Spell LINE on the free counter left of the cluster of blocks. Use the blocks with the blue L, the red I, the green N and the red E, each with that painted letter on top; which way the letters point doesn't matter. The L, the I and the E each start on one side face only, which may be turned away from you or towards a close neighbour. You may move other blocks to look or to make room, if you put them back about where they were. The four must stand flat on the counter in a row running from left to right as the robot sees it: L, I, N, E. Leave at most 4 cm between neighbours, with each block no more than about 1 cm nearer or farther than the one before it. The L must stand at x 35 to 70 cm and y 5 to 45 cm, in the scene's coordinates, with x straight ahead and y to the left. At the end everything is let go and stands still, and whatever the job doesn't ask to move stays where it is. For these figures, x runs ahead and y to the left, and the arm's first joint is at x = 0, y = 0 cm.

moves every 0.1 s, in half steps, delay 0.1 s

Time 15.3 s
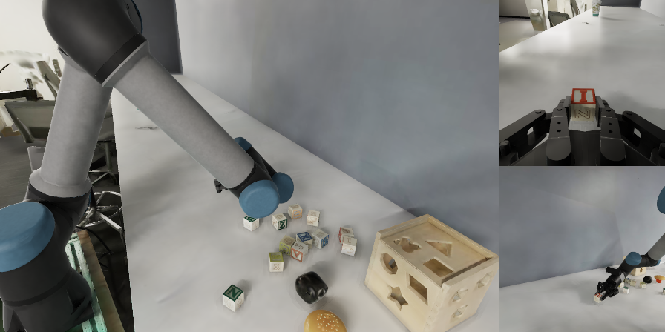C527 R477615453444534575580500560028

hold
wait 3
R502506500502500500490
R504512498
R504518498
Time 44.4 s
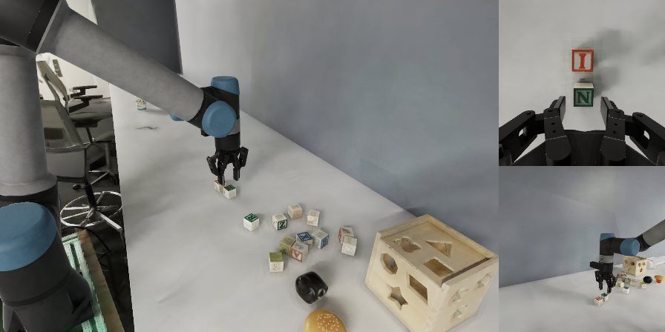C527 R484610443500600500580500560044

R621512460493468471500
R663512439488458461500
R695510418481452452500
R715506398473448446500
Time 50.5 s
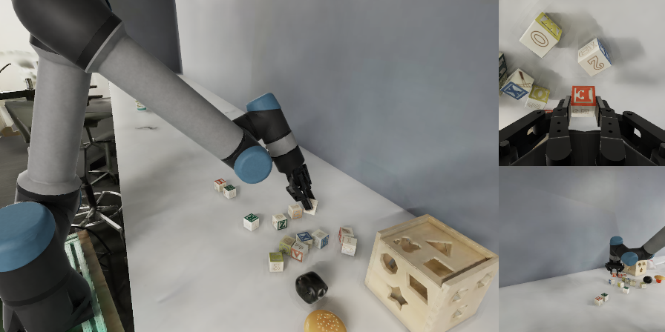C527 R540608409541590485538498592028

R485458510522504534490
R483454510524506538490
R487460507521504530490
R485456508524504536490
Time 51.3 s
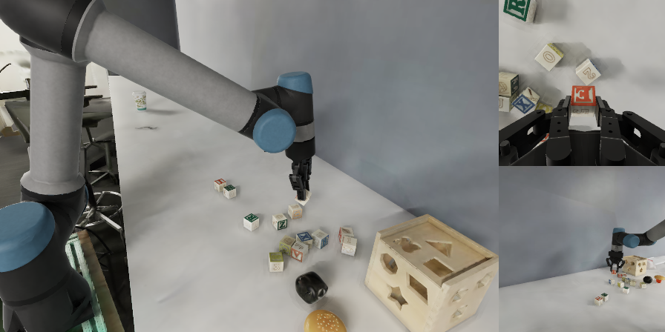C527 R536601411511599502542494590028

R489458507519504530490
R485456508522504536490
R483456510524506540490
R487464507519504532490
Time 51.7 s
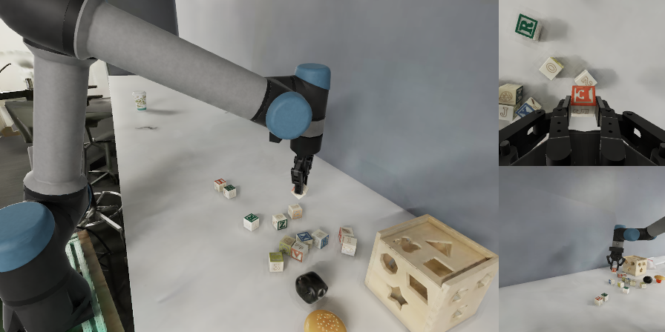C527 R533596412496599510545493589028

R492472505514504523490
R496480502509502513490
R500486500505502506490
R502490500
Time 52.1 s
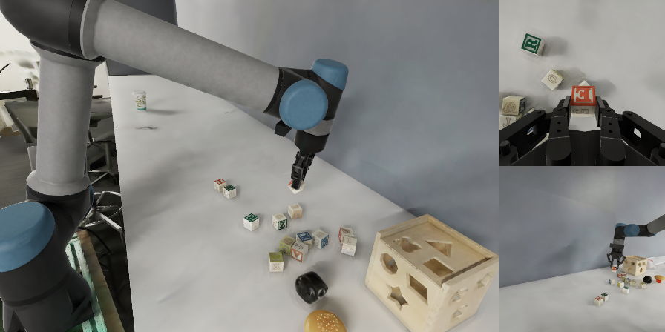C527 R532594413486598516547492588028

R504492500
R504494500
R504496500
hold
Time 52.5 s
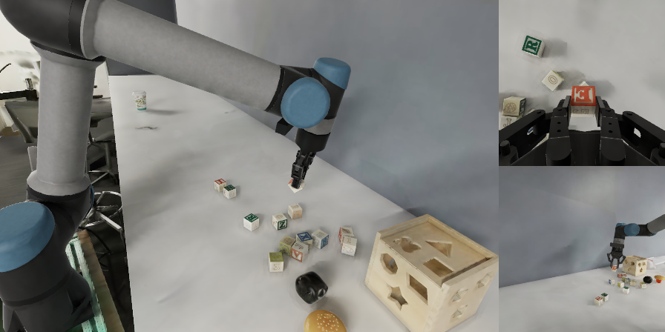C527 R532593413486598517547492588028

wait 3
R488512505505502506490
R457540516514506519490
R411576535526516538490
R363606554540528560490
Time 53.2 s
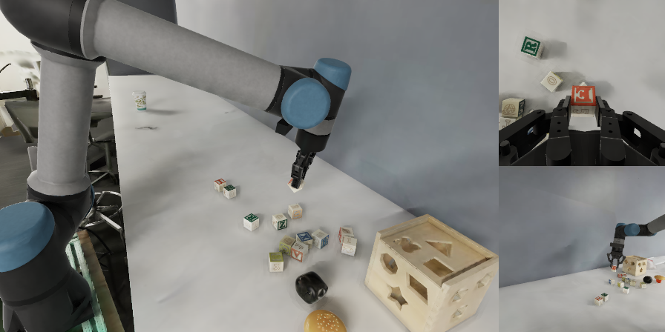C527 R530595414483596520549491587028

R324620570552540577490
R307614580559550589490
R311594581559556591490
R335568575553554583490
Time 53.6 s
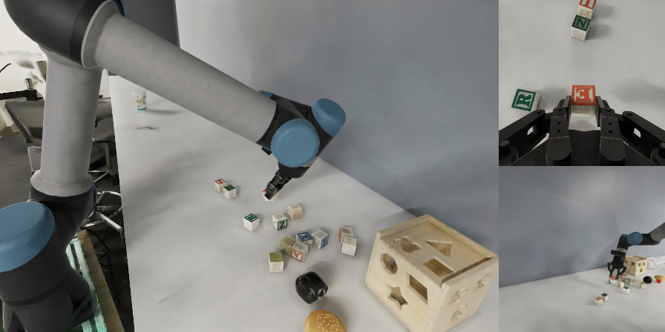C527 R510609423460580545565491575028

R375544559541546566490
R417524538527532546490
R450514523515520529490
R473508511508510515490
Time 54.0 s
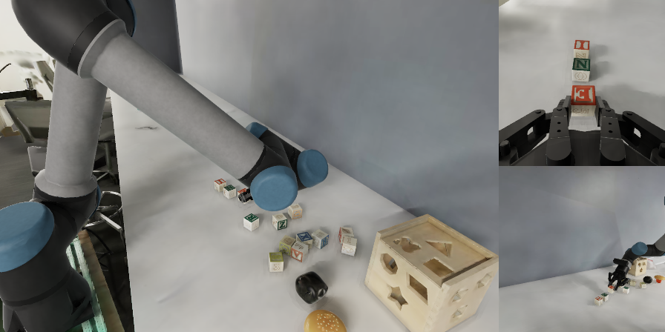C527 R496614429451560564579498562028

R484504506505504508490
R490504503
R492502501
R494502501
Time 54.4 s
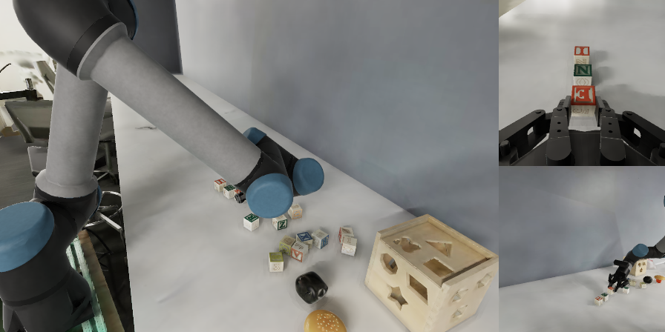C527 R494614430451557566580500560028

R496502500
hold
hold
hold
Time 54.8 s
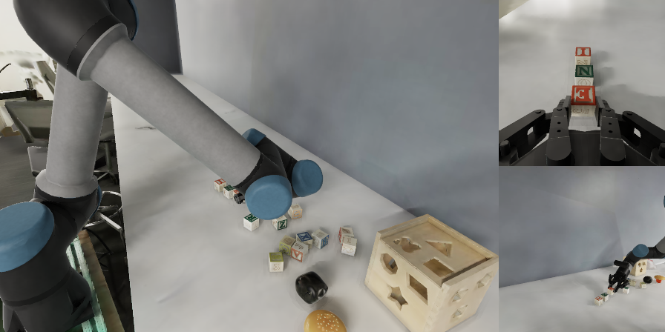C527 R494615430451557566580500560028

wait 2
R504506498
R506512495
R506518495
R506522497
R504520498
R502518498
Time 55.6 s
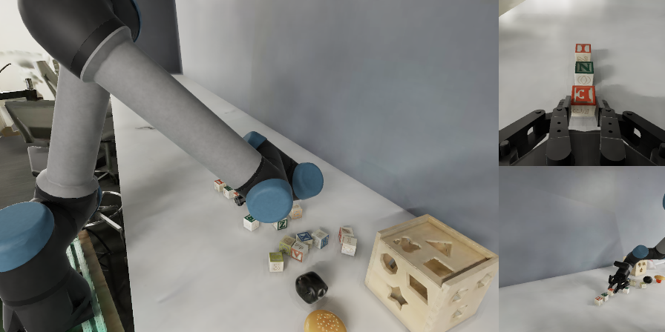C527 R494617430451557566580500560028

R500512498
R500508500
R500506500498500500516
R500504500498500500516
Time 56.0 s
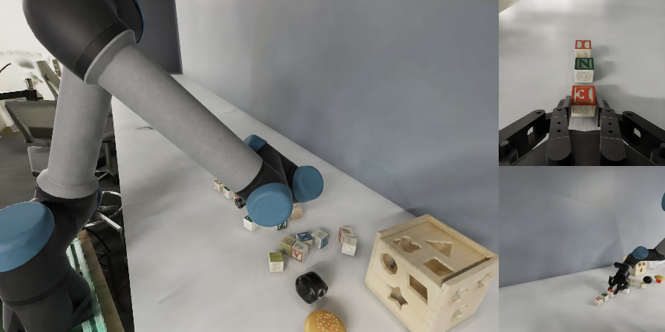C527 R494618429451557566580500560028

R500502500498500500516
R500500500500500500516
R500500500500500500516
hold
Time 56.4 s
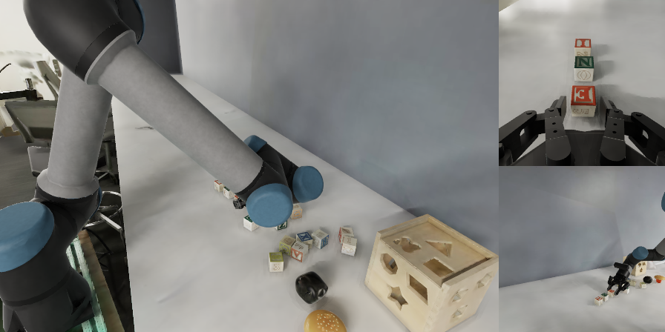C527 R494619429451557566580500560044

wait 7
R500492500
R500484500
R500472500
R500460500
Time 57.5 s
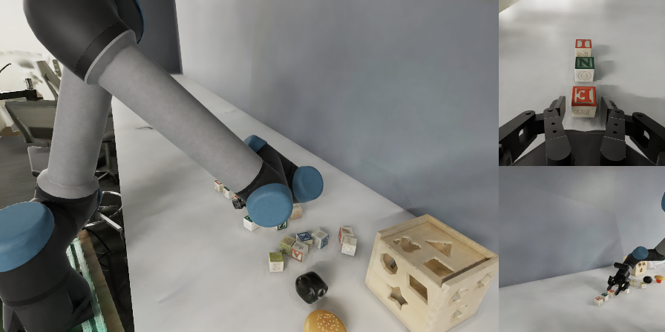C527 R494618429450557566580501560044

R502452500
R504448502
R504446502
R504454502
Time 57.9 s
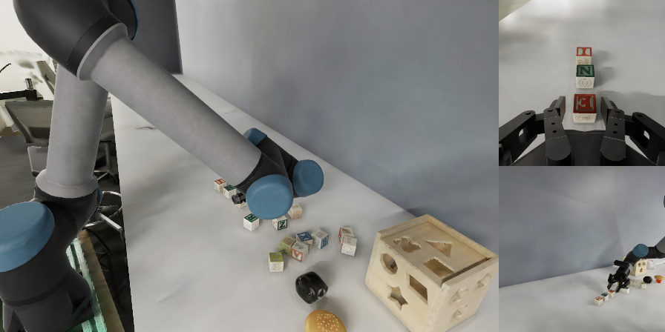C527 R494613429450557566580501560044

R510456499485498495500
R516458496469496495500
R516466494469496495500
R519464494459494494500
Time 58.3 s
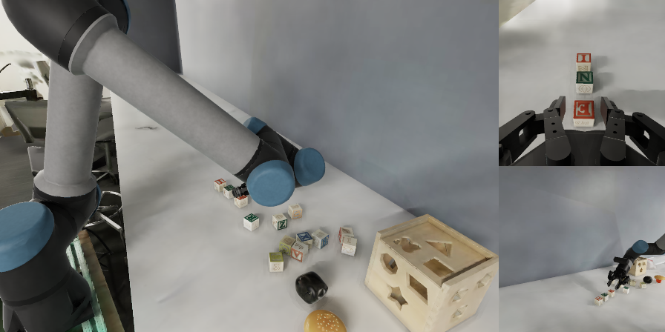C527 R494609429450561561579504561044

R523462492455494492500
R521468494463494492500
R523464492457494490500
R523462492453494491500
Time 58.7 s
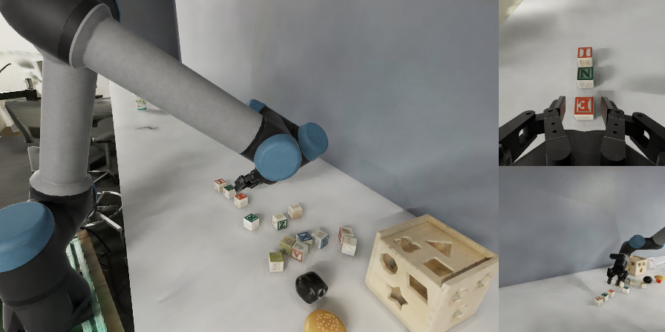C527 R496605428450571549578513561044

R519468494461494492500
R521464492457494492500
R523462492453494491500
R519466494461494492500
